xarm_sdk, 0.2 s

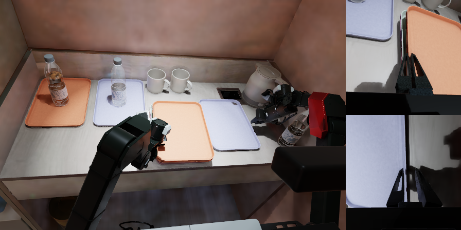R 501 -363 37, 37 25 -89, -2 -96 -28, 17. L 434 105 63, 87 -14 -48, 1 -96 29, 2. Camera -123 189 719, 68 -18 -71, -11 -98 14
right.set_servo_cartesian([501.3, -363.0, 36.7, -162.6, -20.7, -7.8])
right.set_gripper_position(145)
left.set_servo_cartesian([433.8, 105.1, 63.2, 148.7, -55.7, 27.4])
left.set_gripper_position(13)

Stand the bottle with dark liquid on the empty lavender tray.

right.set_servo_cartesian([474.6, -365.9, 94.5, -166.3, -27.9, -12.9])
right.set_gripper_position(499)
left.set_servo_cartesian([433.7, 104.9, 63.3, 148.6, -55.7, 27.4])
left.set_gripper_position(0)
